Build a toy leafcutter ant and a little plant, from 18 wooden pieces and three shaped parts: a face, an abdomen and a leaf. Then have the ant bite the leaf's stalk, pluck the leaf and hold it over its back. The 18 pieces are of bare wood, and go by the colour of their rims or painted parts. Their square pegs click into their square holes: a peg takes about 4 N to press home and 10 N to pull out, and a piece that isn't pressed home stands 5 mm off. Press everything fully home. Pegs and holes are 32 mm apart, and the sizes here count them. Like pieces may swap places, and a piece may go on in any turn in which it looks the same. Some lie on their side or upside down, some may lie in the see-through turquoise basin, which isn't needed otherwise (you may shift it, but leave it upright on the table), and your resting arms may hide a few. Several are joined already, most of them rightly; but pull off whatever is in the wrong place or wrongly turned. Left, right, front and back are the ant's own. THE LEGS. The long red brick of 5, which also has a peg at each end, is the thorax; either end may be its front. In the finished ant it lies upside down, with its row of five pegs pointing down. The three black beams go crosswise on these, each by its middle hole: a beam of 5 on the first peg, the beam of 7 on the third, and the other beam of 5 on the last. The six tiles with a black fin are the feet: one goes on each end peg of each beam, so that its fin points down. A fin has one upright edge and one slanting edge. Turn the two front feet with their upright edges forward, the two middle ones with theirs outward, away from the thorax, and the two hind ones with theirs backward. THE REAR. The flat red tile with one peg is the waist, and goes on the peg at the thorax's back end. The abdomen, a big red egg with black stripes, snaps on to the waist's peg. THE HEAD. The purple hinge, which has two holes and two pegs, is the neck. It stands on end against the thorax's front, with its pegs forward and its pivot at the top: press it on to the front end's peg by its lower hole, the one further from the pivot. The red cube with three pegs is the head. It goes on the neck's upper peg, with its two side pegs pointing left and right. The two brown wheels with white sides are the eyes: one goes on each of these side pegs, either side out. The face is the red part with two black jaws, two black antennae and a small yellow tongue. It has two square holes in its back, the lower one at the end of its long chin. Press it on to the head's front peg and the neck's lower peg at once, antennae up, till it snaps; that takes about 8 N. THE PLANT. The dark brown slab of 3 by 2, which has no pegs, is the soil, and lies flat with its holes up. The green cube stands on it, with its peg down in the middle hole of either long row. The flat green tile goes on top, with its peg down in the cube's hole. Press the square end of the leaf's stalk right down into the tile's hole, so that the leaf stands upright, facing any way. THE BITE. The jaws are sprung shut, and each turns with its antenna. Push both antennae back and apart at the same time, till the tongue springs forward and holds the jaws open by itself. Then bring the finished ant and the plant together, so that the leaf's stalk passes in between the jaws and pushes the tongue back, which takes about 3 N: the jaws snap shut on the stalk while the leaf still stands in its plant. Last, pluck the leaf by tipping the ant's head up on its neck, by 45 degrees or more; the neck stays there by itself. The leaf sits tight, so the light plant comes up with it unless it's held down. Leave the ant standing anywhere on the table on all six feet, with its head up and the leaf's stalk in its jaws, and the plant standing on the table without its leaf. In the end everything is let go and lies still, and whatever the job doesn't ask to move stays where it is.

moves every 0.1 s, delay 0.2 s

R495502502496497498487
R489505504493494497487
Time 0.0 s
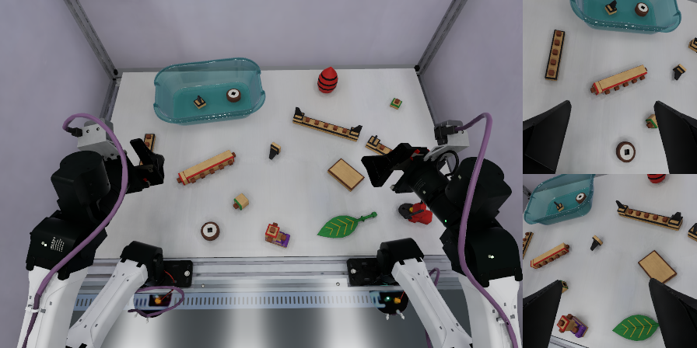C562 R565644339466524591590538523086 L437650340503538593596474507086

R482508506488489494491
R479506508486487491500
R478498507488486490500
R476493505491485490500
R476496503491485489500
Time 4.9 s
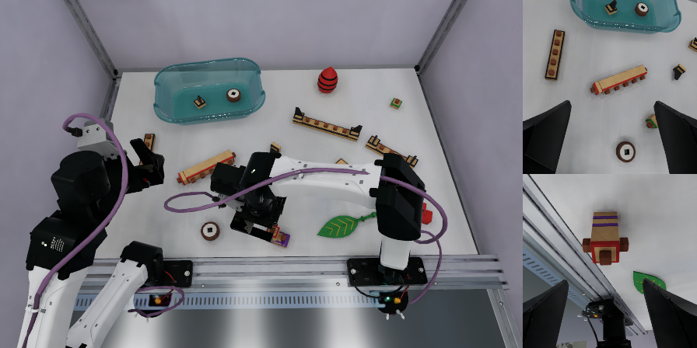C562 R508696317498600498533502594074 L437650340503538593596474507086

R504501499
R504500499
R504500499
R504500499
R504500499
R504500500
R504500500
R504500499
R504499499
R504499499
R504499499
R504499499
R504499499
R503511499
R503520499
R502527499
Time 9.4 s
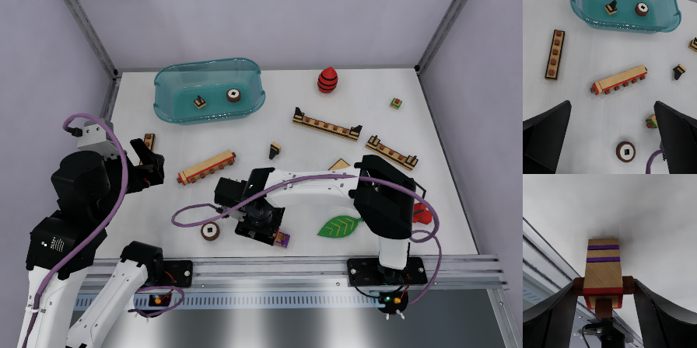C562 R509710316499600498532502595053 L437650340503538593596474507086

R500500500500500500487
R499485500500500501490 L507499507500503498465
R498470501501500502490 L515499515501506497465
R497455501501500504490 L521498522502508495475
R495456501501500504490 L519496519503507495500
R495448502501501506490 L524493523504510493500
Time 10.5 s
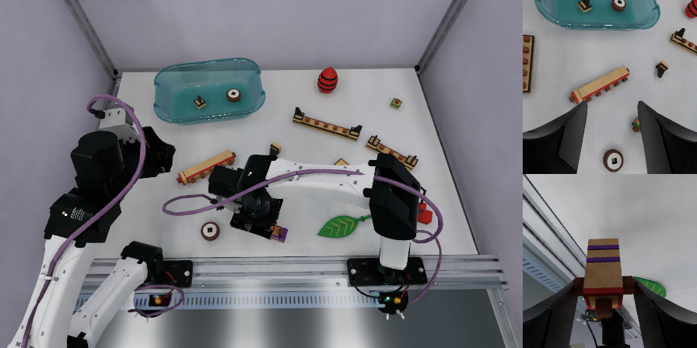C562 R506692317495600498532503595053 L450654353522540589594467491052

R506432499497508511490 L541487529509519486500
R507433501496511515490 L543487529510520486500
R508443500495511514490 L536488523509518488500
R507453501494513517490 L538489520510520487500
R504464501493513519490 L539490518510522486500
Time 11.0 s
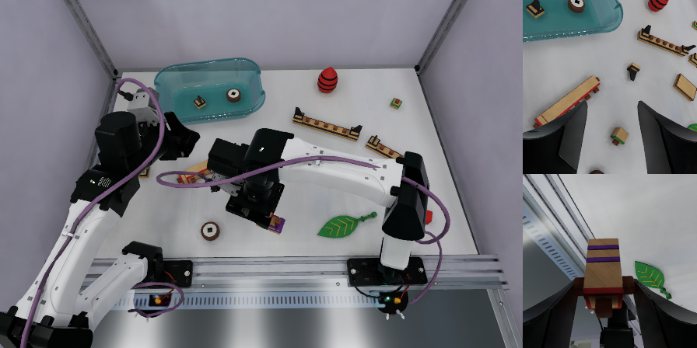C562 R505675318483598495538511592053 L463658365544535583586457473052

R501470502492514522490 L542492516511524485500
R498473505492514525490 L542496514510526485500
R493471507493513528490 L539497507510527486500
R489469508495513530490 L537496502511528486500
R488467509496512531490 L533497496512529487500
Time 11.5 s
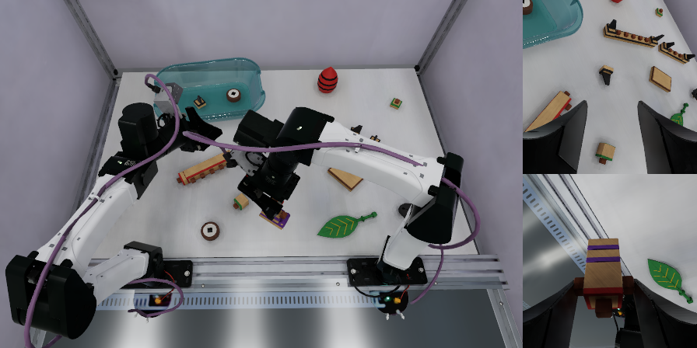C562 R508669320466594490547526584053 L475664371565527570572448454052

R488465509496511532490 L530500491512530487500
R490462510497509533490 L525504484511530488500
R491460510498509534490 L522505479511530489500
R493458509500507535490 L517507473511530490500
R495456508501506535490 L514509470511530490500
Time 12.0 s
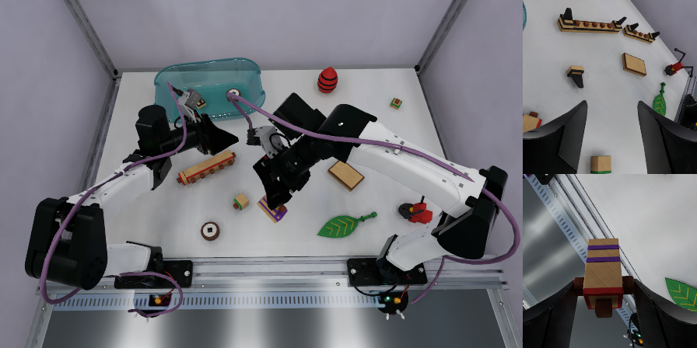C562 R509664324440580491549545575053 L485673370587515547547442433052

R498454507503504536490 L508512465511530491500
R500453506504503535490 L504515461510531492500
R503453503506501535490 L509514460510528493500
R505453501507500534490 L515514460510525495500
R503458499507498528490 L514508468509519496500
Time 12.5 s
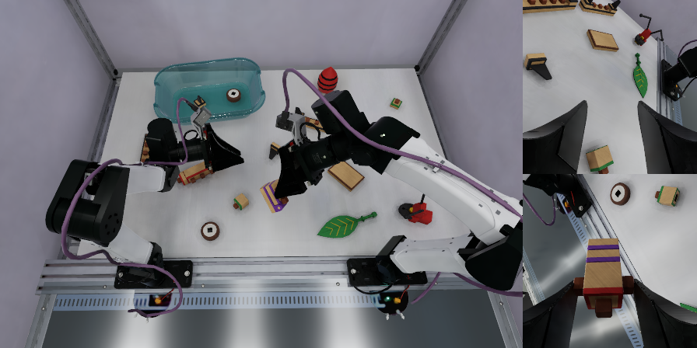C562 R513656327415553499537561570053 L490684359599504516515443419052

R506460496509497527490 L510500478507513497500
R510461494511496528490 L503495489506507497500
R514468495514495528490 L500494494504504498500
R515470497517494529490 L500497495501503499500
R504480508516493524490 L500498495
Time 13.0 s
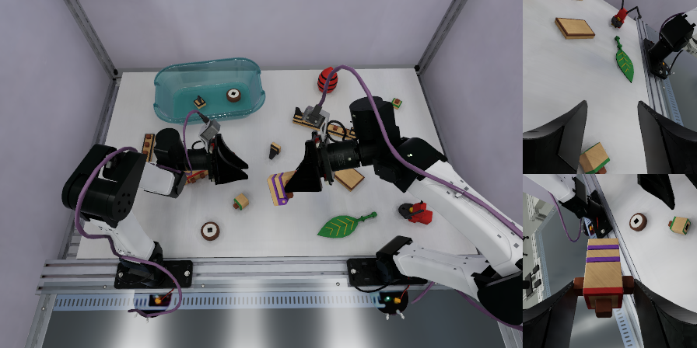C562 R518651327405532503524565573053 L493685353600501504504449414052

R495493519514492519490 L500499495
R491495521511493514490 L499499496
R488501525510494511490 L499499496
R486505527510496510490 L499499496
R487504525511497509490 L500499496
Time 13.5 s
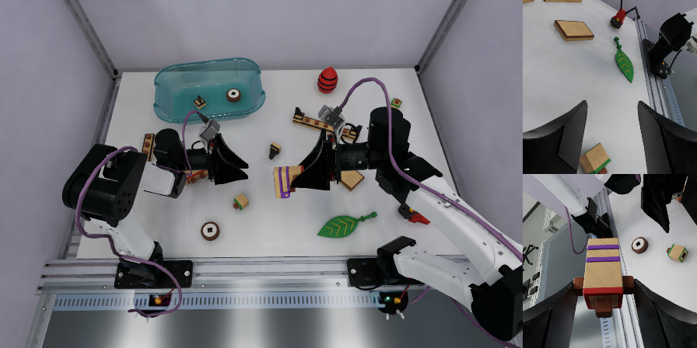C562 R518655334401514500509562578053 L493685353600500504503449414052

R486507526511498509490 L500499496
R486511525511498508490 L500499496
R487511523510498508490 L500499497
R488515520510498508490 L500499497
R489517517511498508490 L499499497
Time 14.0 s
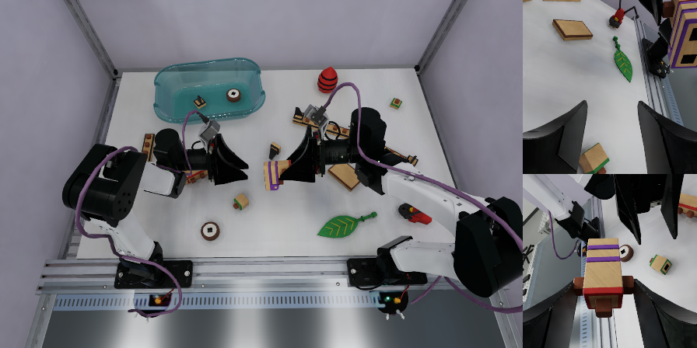C562 R513666343401510499505560580053 L493685353600500503503449414052

R490513513511498508490 L499499497
R491514510511498508490 L499499498
R493511507511498508490 L500499497
R494510506511498508490 L500499497
R495502504510499507490 L500499497
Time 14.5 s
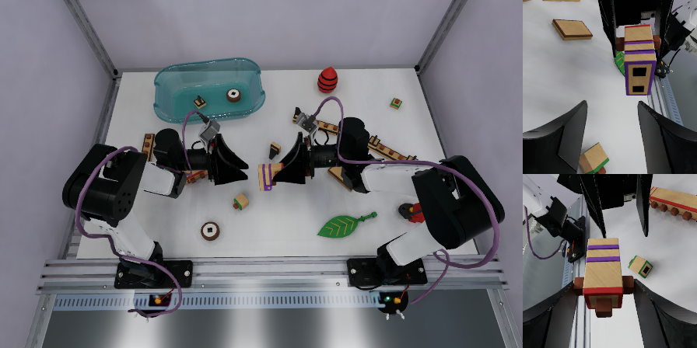C562 R510680348400507498503558581053 L493685353600500503503449414052

R496498502510499507490 L500499498
R497495500509499507490 L499499498
R497497500508499506490 L500499498
R497499499506498505490 L500499498
R497497499506498504490 L500499498
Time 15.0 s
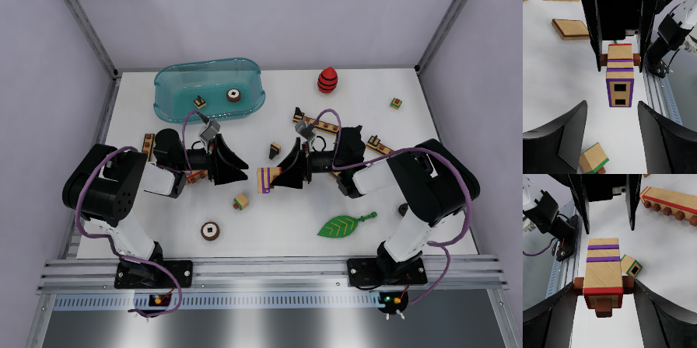C562 R509687349400504499501555584053 L493685353600500503503449414052

R497496499506498504490
R497497498505499504490
R497498498505499504490 L500499498
R497497498504499504490 L500499498
R497493499504499504490
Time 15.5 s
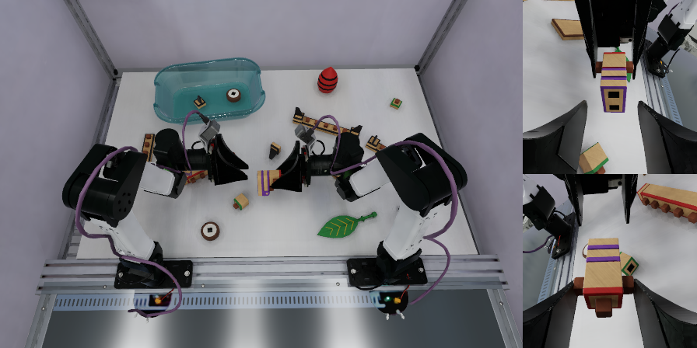C562 R509691348400503498500553585053 L493685352600500503502449414052

R497490500504499504490
R498489500504499503490
R498489500504499503490
R498490500503499502490
R498490500503499502490
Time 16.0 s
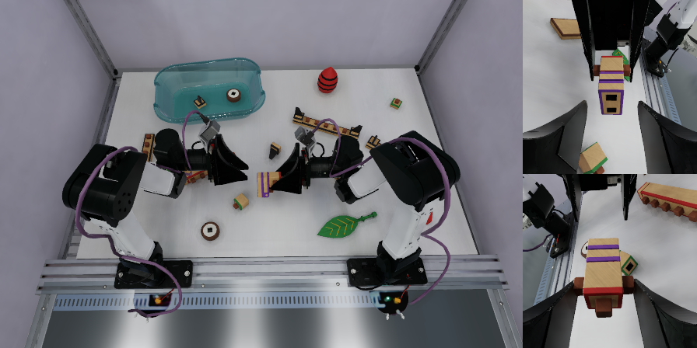C562 R509691348400502498499552585053 L493685352600500502502448415052

R498490500503499502490
R498490500503499502490
R498490500503499503490
R498490500503499502490
R498490500503499502490
R498491500502499502490
R498491500502499502490
R498491500502499502490
R498491500502500502490
R498491501503500502490
R498491501502500502490
R498491501502500502490
R498491501502500502490
R498491501502500502490
R498491501503500502490
R498491501503500502490
R498491501503500502490
R498491501503500502490
R498491501503500502490
R499491502503500502490 L510503498
R499491502503500502490 L518506495
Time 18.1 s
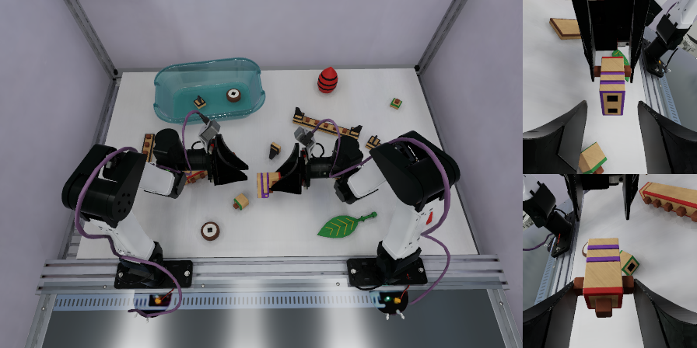C562 R509691348400502497498552585053 L493685352600500502502448414052

R499492502 L523508495501499500500
R499493502 L520509498
R499493502 L516509503501495500500
R499493502 L513509505501495500500
R499493502 L513508505501495500500
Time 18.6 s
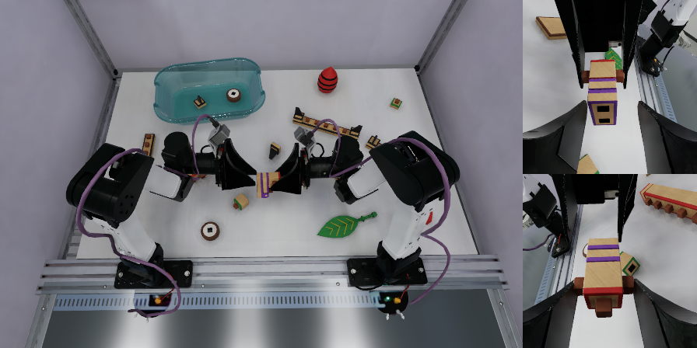C562 R509690348400501497498551586053 L500686348600501499500448415052

R499494502 L512507505501496500500
R499494502 L511507505502496500500
R499493502 L509506505502496499500
R499494502 L508506505502497499500
R500494502 L508506505502497499500
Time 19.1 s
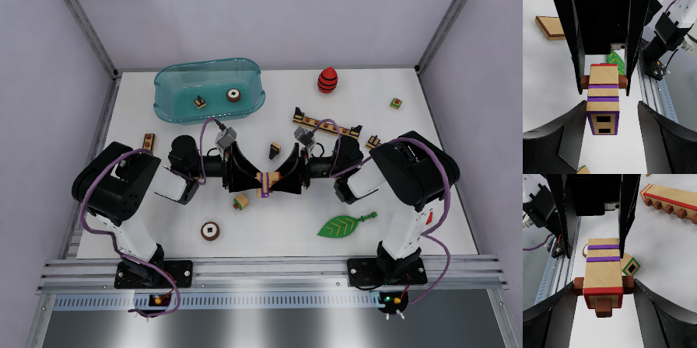C562 R509690348400501497498551586053 L503687348600501500501448415052

R499494502 L507504505502497500500
R499494502 L505503505502497500500
R499494502 L503503506502497500500
R499494502 L502503506
R499494502 L502503505
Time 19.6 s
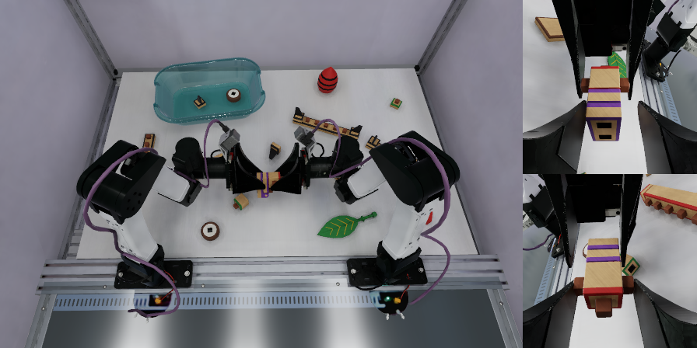C562 R509690348400501497498551586053 L505688348600501501501448415052

R499494502 L502503505
R499494502 L502503505
R500495502 L502503504
R500496502 L502502503
R499497502 L501501502
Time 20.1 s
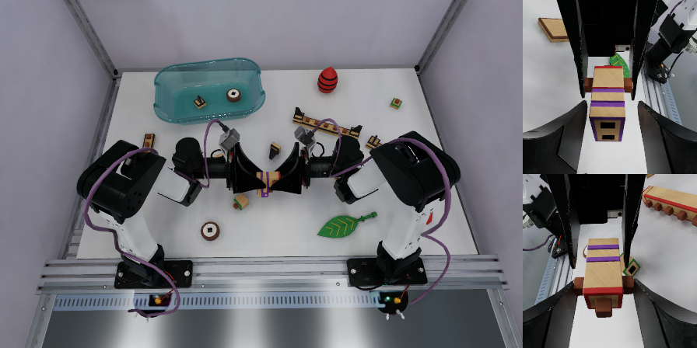C562 R509690348400500497497551586053 L505689348600501503503448415052

R500497502 L501499502
R500497502
R500497502
R499497502
R500497502
R500497502
R499497502
R500498502
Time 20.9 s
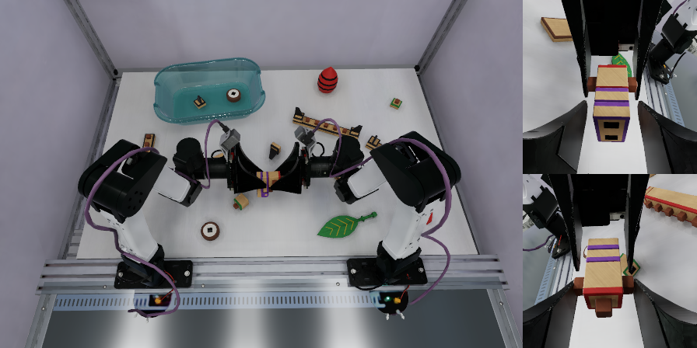C562 R509689348400500497497551586053 L505689349600501503504448414052

R500498502
R500498502
R500498502
R500498502
R500498502
R499498501
R499498501
R499498501 L501499501500500499466
R500498502 L501499501500500499466
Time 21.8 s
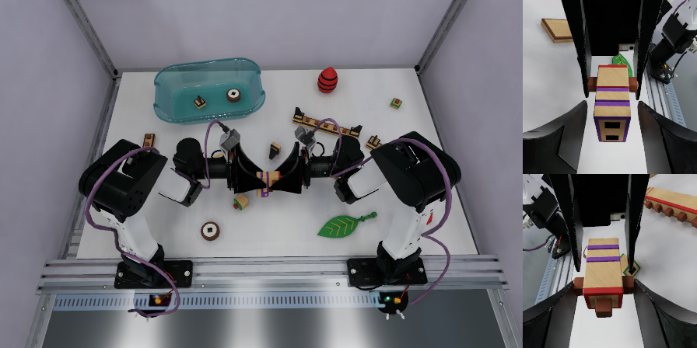C562 R509689348400500497497550586053 L505689349600501503503449414052

R500498502 L500499501500500500475
R499498501 L500499501500500500487
R499498501 L500499501500500500487
R499498501 L500499501500500500487
R503499502 L497500501
R506500502499501500490 L494501501499500500490
R506500502 L493501501
R506501501 L493502500498500501490
R507502501 L492503500
R509502501498501500490 L491504500497499501490
R510503501 L490505500497499501490
R510503502 L489506500496499502490
R511504502497501499490 L488506500496499502490
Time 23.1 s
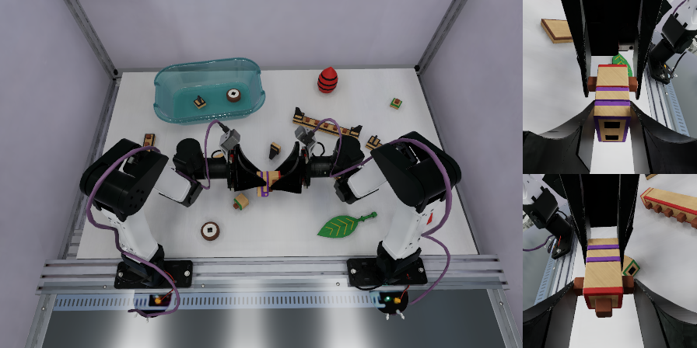C562 R509689348400500497497550587053 L505689349600500503503449414031

R512505502496501499490 L487508500495499502490
R513506502496501499490 L486508500494499502490
R513506502496501499490 L487508500494499502490
R512506502496501499490 L487508500494499502490
R512506502496501498490 L487509500494499502490
R512506502495501498490 L487509500494499502490
R512506502495501498490 L487509500494499502490
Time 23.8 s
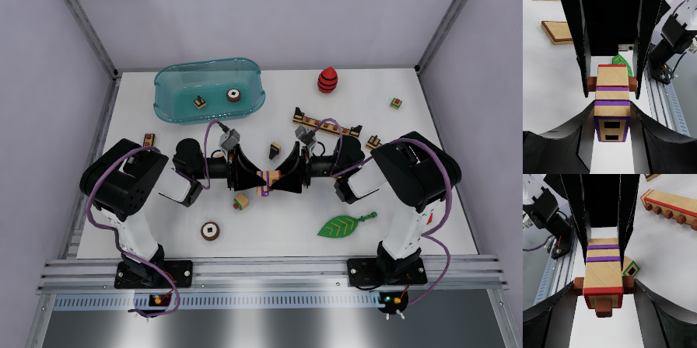C562 R509689348400500497497549587053 L505689349600500503503450413031

R512507502495501498490 L487509500494499503490
R512507501495501498490 L487509500494499503490
R512507501495501498490 L487509500494499503490
R512507502495501498490 L487509500494499503490
R512507502495501498490 L486509500494499503490
R513507502495502498490 L485510500493499503490
R515508502495502498490 L484511500493499503490
R516509502494502498490 L483511499493499503490
R517509503494502498490 L482512499492499503490
R517509502494502498490 L482512500492499503490
R516509502494502498490 L482512499492499503490
R514509501494502498490 L485512498492499503490
R506509494495500498490 L493511491493502503490
R504509492495499498490 L495510489494502503490
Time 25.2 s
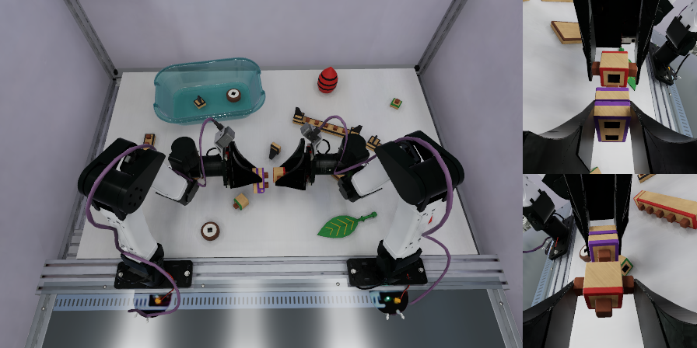C562 R513689351400500500500550587053 L502689352600501507506449414031

R503509493495500498490 L495509490494502502490
R503509493495500498490 L495508490495502502490
R503509493495500498490 L495507491495502502490
R504509493495500498490 L496507490495502502490
R504510494495500498490 L496507490495502502490
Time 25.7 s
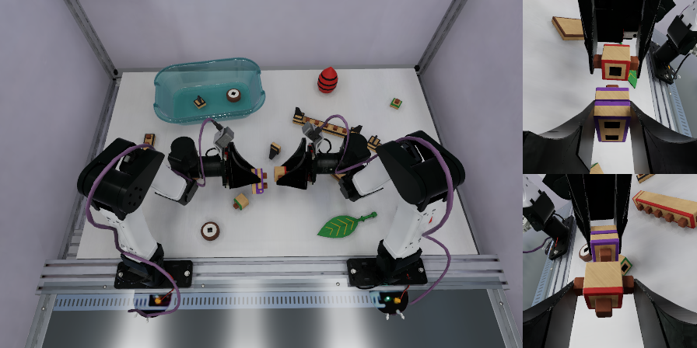C562 R513689351400500500500550587053 L501690351600501507506448415031

R503509494496500498490 L496506490496502501490
R502508495496500498490 L496506491496502501490
R502508495496500498490 L496506491496502501490
R502508495496500498490 L496506491496502501490
R503508495496500498490 L496505491496502501490
R503509495495500498490 L496505491496502501490
R503509495496500498490 L496504492497502501490
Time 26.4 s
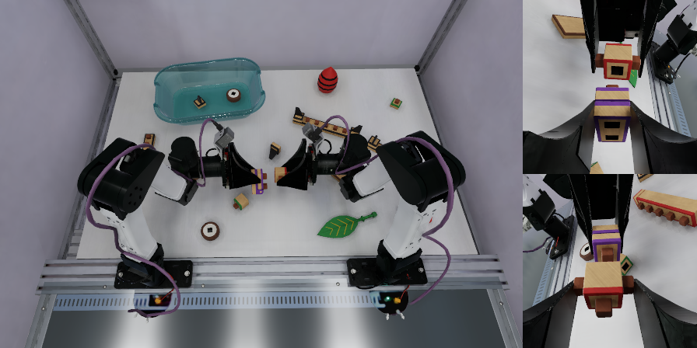C562 R513689351400500500500550586053 L501690351600502506506447416031

R502509495495500498490 L497503493497501501490
R502509495496500498490 L497503493497501501490
R502509495496500498490 L497503493497501501490
R503509495496500498490 L497503494
R503509495495500498490 L497502494
R503509495495500498490 L497502494
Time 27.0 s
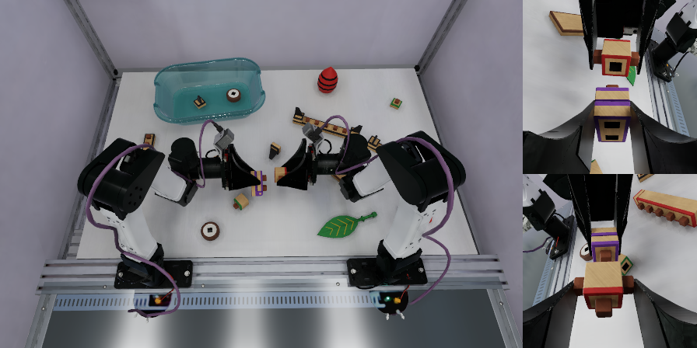C562 R513689351400500500500550586053 L501691350600502506506446416031

R502509495495500498490 L497502494
R502509495496500498490 L497502494
R502509495496500498490 L497502494
R503509495496500498490 L498502495
R503509495495500498490 L498500497
R503509495495500498490 L499498499
R502509495495500498490 L499497499
R502509495496500498490 L499497500
R503507497496501496490 L499497500
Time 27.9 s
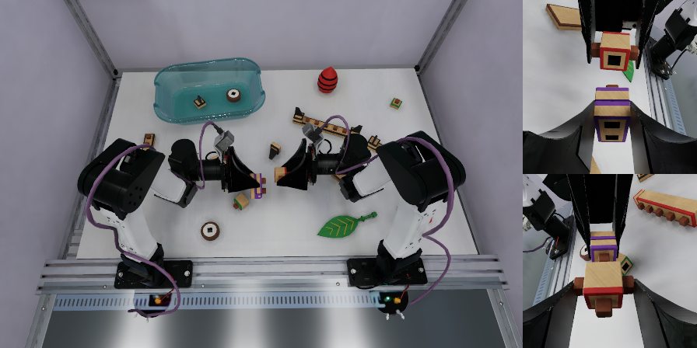C562 R513689351400500500500550586053 L501692349600503505506444417031

R505506500496503495490 L499497500
R507504502497505492490 L499497500
R508504503498507490490 L499497500
R509500504500508489490 L505490505502501499490
R511496506502509488490 L510482510504502499490
R513502503501509486490 L515476514505503498490
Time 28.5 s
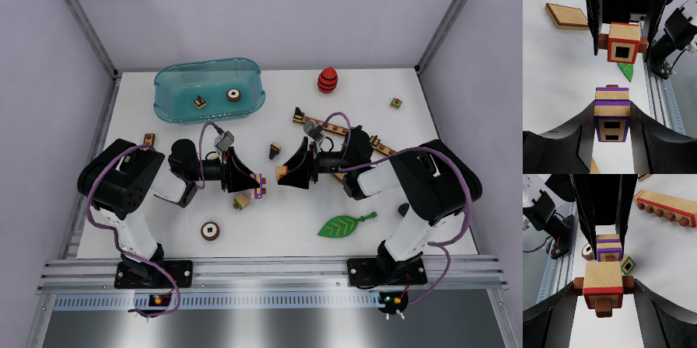C562 R514684350400504502504549587053 L501692349600503505506444417031

R515507502500508485490 L519469518507504498490
R518516497497507483490 L516476513506503498490
R520523493495506482490 L511486507504502499490
R516523494495505485490 L506494504
R507523497495504488490 L505496504
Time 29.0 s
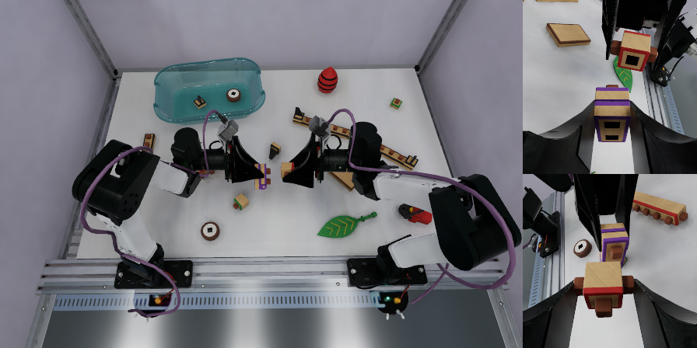C562 R519681348402518511517543589053 L504685353600502502503447415031

R499521500495503490490 L505495504
R494519502496502492490 L505494504503501499490
R491516503497501493490 L505494504503501499490
R491514504497501494490 L505494504503501499490
R492514504497501494490 L505494504503501499490
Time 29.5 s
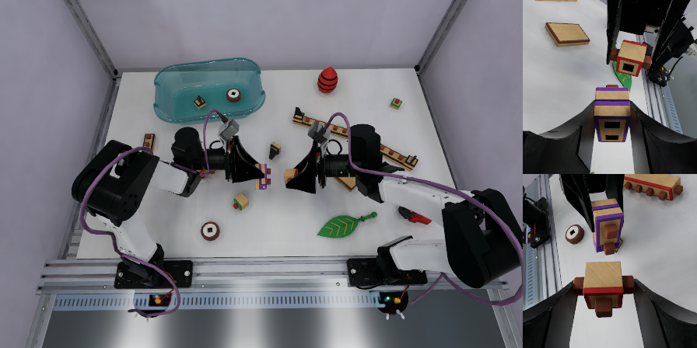C562 R519684346404525513523544587053 L504685352600502502503446416031

R492513504497501495490 L505494504503501499490
R493512504497501495490 L505495504503501499490
R495511504497501496490 L504496503
R497509505498501497490 L502499502
R499509504498501497490
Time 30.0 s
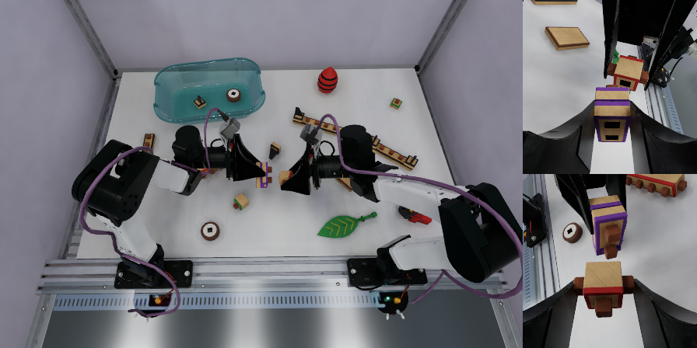C562 R516686346405528513525544587053 L505684353600501501502448414031

R499508504497501497490
R499508503497501498490
R499508503497501498490
R498508503497500498490
R498508503498500498490
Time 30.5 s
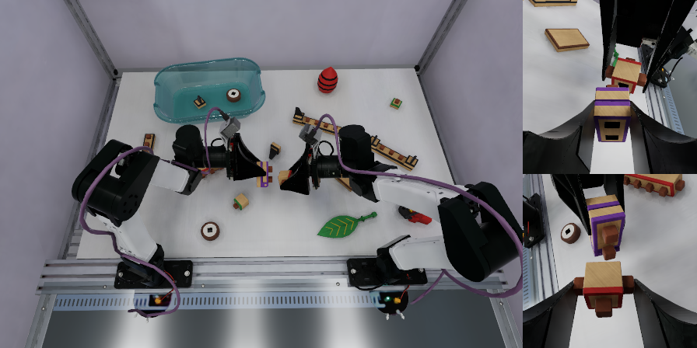C562 R516686347405529513525543586053 L505684353600501501502449414031

R499508503498500498490
R499507503498500498490
R499507503498500498490
R498507503498500498490
R498507503498500498490
R498507503498500498490
